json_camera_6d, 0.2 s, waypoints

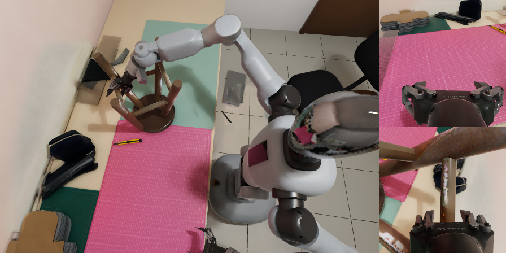R -385 -150 992, -69 52 51, -61 -4 -79, 56. L 9 518 911, -77 -5 64, 35 -87 35, 102. Camera 1176, 0 -38 -93
{"right": {"position": [-0.385, -0.150, 0.992], "rotation": [0.395, 0.852, -0.344, -0.611, -0.035, -0.791], "gripper": 0.056}, "left": {"position": [0.009, 0.518, 0.911], "rotation": [-0.537, -0.493, -0.684, 0.348, -0.868, 0.353], "gripper": 0.102}}

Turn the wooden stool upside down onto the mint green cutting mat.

{"right": {"position": [-0.361, -0.168, 0.979], "rotation": [0.395, 0.852, -0.345, -0.611, -0.037, -0.790], "gripper": 0.084}, "left": {"position": [0.009, 0.518, 0.911], "rotation": [-0.537, -0.493, -0.684, 0.348, -0.868, 0.353], "gripper": 0.102}}
